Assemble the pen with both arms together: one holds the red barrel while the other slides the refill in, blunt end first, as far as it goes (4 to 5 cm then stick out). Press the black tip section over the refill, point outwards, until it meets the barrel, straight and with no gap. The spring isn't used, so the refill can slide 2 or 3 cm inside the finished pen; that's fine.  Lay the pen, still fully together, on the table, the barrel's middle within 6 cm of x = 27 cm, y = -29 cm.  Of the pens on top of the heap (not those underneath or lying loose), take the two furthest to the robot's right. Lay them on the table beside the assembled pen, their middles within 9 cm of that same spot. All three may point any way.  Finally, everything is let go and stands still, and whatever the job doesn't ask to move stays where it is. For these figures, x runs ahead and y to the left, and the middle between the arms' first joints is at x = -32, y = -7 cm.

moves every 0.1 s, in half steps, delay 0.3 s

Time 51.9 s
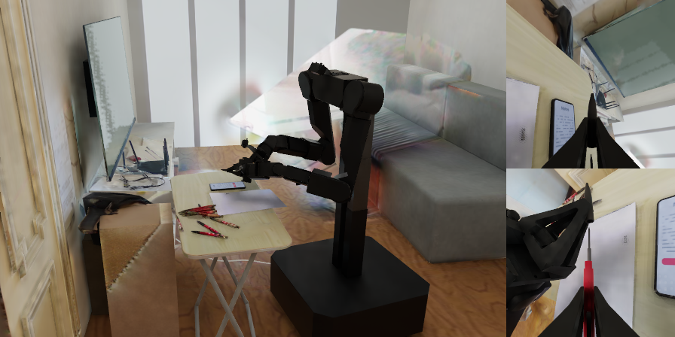C520 R495676723450550429466564569009e582675797 L471672715412518544505411546009e583674664

hold
L498498499
L498498499
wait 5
L503498499
L506498502
L509498503
L511502504
L513506505
L514506503
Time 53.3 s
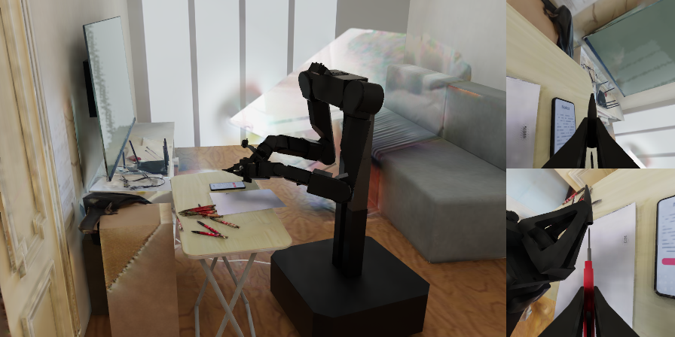C520 R495676723450550429466564569009e582675797 L471671715412518544506412546009e584674663

L512504502
L508504501
L508506501
L508508503
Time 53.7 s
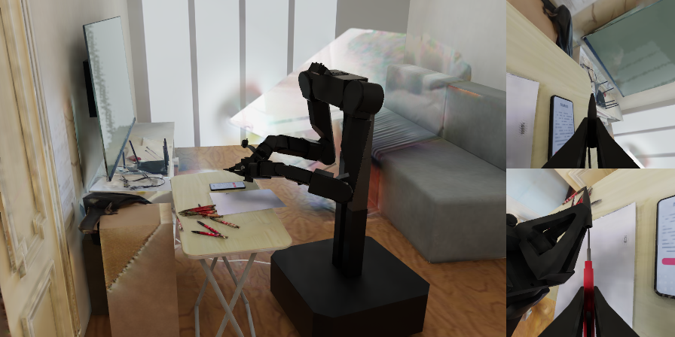C520 R495676723450550429466564569009e582675797 L473671716412517544506411546009e585674664

L508508503
L508510503
L508510503
L508510503
L506510502
L506510502
L506508502
L506508502
L506508502
L506508502
L506508502
L506508502
L506506502
L505506504
L494504500
L482502496
L471498492
L462498486
L461492484
L463488484
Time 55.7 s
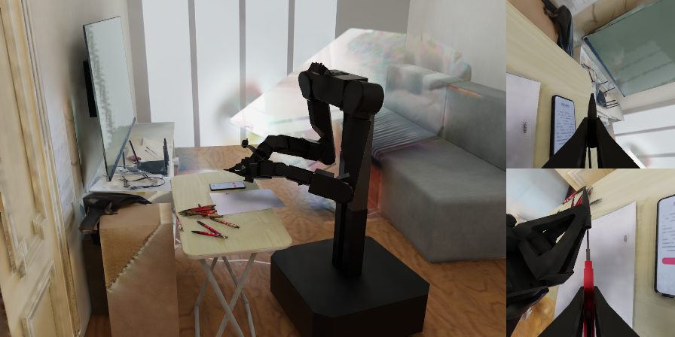C520 R495676723450550429466564569009e582675797 L473672715412518544505412547009e585674663

L477490492
L491490497
L499490502
L503490503
